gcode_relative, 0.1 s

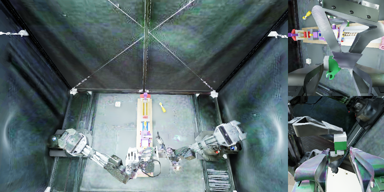R -100 18 256, -1 100 -3, 50 -2 -86, 34. L -97 52 260, 49 -14 -86, -87 -1 -50, 45. Camera -208 17 1216, 45 -1 -89, 2 -100 2

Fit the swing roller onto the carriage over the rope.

T1 G91 G1 X-0.1 Y1.6 Z-0.1 A0.0 B0.0 C0.0 S34.1
T2 G91 G1 X0.0 Y0.0 Z0.0 A0.0 B0.0 C0.0 S0.0
